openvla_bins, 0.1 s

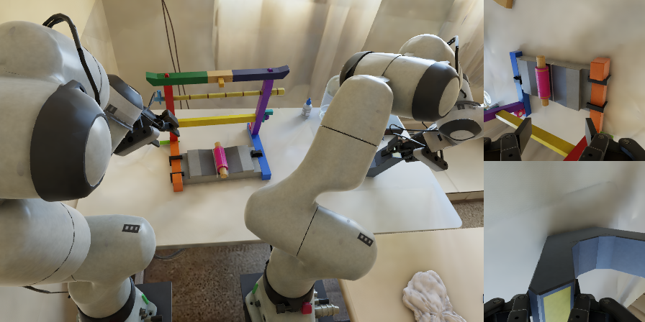R 510 -18 1195, -53 31 79, -82 -44 -38, 40. L -215 -65 990, 38 32 87, -88 42 23, 66. Camera 922, 7 -67 -74

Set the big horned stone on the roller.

128 122 121 128 128 128 2 135 123 131 128 128 128 191
